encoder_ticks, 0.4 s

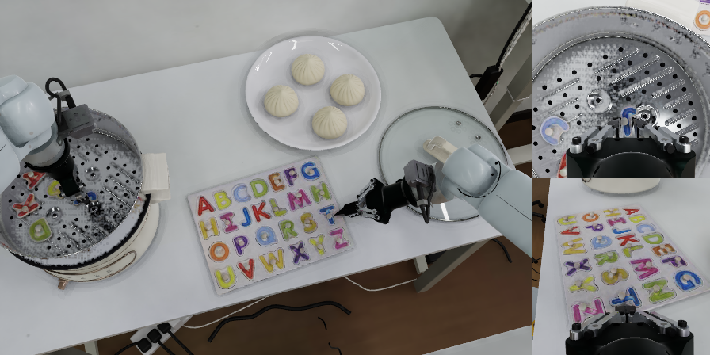R joints -30 36 -28 70 27 4 -52, 463 -220 14, 18 69 -70, 97 -24 1, 0. L joints 139 60 -74 -67 -50 31 53, 579 260 154, 0 0 -100, -97 -23 0, 15. Camera 118 33 1071, 40 -11 -91, -26 -96 0
1704,2456,1735,2850,2351,2091,1455,0,3625,2727,1204,1284,1476,2403,2649,15

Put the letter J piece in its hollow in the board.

1704,2456,1732,2849,2348,2087,1455,0,3577,2720,1212,1263,1492,2392,2685,0
